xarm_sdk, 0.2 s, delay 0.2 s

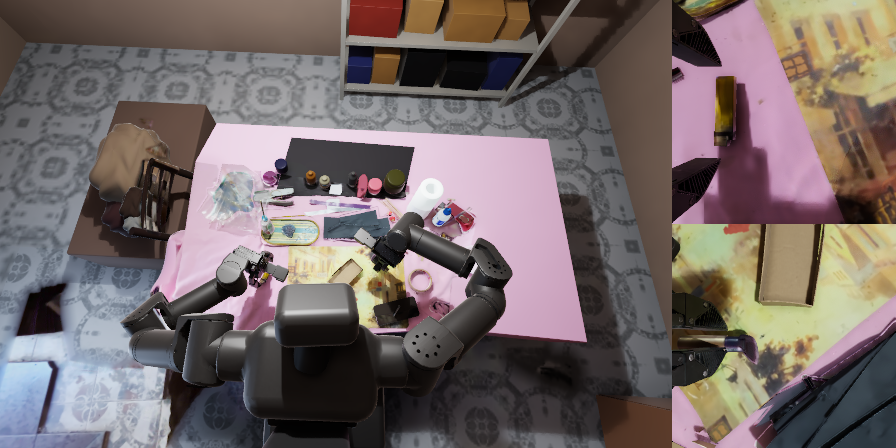R 322 -206 63, 0 0 -100, 81 -59 0, 19. L 269 246 34, -1 -1 -100, -95 33 1, 94. Camera 45 -43 1295, 33 2 -94, 6 -100 0
right.set_servo_cartesian([322.5, -205.7, 62.6, 179.9, -0.1, 53.8])
right.set_gripper_position(152)
left.set_servo_cartesian([268.7, 246.5, 33.6, 179.3, -0.6, -109.0])
left.set_gripper_position(737)

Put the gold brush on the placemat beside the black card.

right.set_servo_cartesian([335.7, -257.6, 46.5, 179.8, 0.2, 52.2])
right.set_gripper_position(48)
left.set_servo_cartesian([310.2, 311.0, 66.2, 179.9, -0.4, -93.2])
left.set_gripper_position(361)
